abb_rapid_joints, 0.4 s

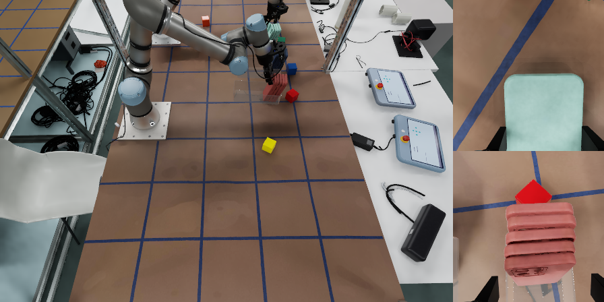R joints 93 -70 104 -144 -94 9, 652 -219 143, 34 -4 -94, -11 -99 0, 88. L joints -78 -131 -81 -58 90 67, 723 392 23, -1 -1 -100, -82 -57 1, 73. Camera 431 -1136 1006, -1 50 -87, 100 -1 -1
T_ROB_R: MoveAbsJ [93.4,-70.5,103.7,-144.4,-93.7,9.3], vmax, fine, tool0;
T_ROB_R: g_MoveTo 88.4;
T_ROB_L: MoveAbsJ [-77.9,-131.0,-81.1,-57.8,89.8,67.4], vmax, fine, tool0;
T_ROB_L: g_MoveTo 73.4;

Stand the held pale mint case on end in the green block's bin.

T_ROB_R: MoveAbsJ [100.0,-74.6,88.9,-109.0,-93.1,40.1], vmax, fine, tool0;
T_ROB_R: g_MoveTo 88.2;
T_ROB_L: MoveAbsJ [-81.9,-120.9,-80.2,-71.0,92.1,38.5], vmax, fine, tool0;
T_ROB_L: g_MoveTo 50.3;
